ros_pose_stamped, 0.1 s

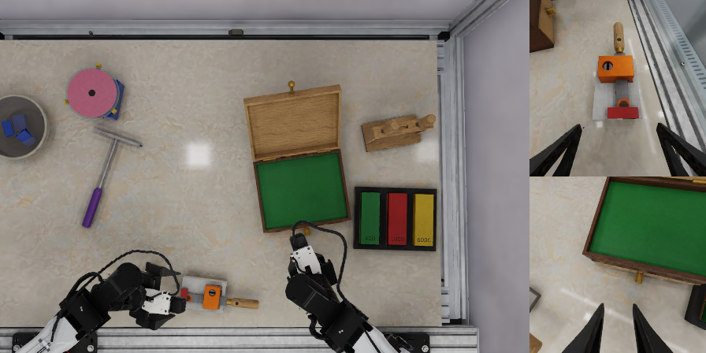R 225 -185 83, 52 25 -81, 38 -92 -4, 37. L 135 111 59, -9 -69 -72, -99 12 1, 95. Camera 355 -94 1230, 5 -1 -100, 0 -100 1
right_pose: {position: {x: 0.2249, y: -0.1854, z: 0.0829}, orientation: {x: -0.936, y: -0.177, z: -0.294, w: 0.079}}
right_gripper: {position: 0.0365}
left_pose: {position: {x: 0.1350, y: 0.1108, z: 0.0589}, orientation: {x: 0.615, y: -0.695, z: 0.245, w: 0.283}}
left_gripper: {position: 0.0948}

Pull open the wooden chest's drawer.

right_pose: {position: {x: 0.2365, y: -0.2040, z: 0.0736}, orientation: {x: -0.948, y: -0.112, z: -0.295, w: 0.042}}
right_gripper: {position: 0.0375}
left_gripper: {position: 0.0957}
